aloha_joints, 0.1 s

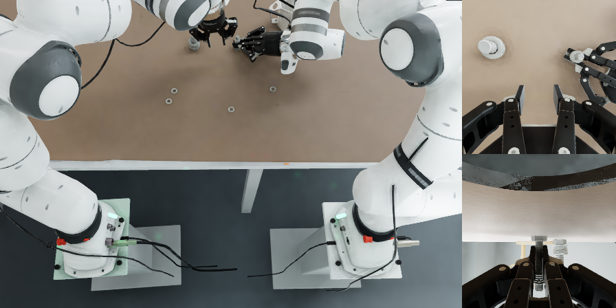R joints -1 25 25 -123 113 141 28, 557 -33 25, 33 85 -41, -93 36 -1, 10. L joints -28 11 -12 -116 4 136 -45, 507 32 95, 13 -9 -99, 8 -99 11, 42. Camera -219 6 985, 37 -2 -93, 0 -100 2
[-0.497, 0.191, -0.212, -2.017, 0.076, 2.376, -0.783, 0.48, -0.012, 0.439, 0.432, -2.155, 1.966, 2.459, 0.484, 0.11]

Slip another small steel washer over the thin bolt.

[-0.463, 0.077, -0.215, -2.175, 0.002, 2.365, -0.696, 0.48, -0.007, 0.444, 0.431, -2.154, 1.956, 2.474, 0.489, 0.00]
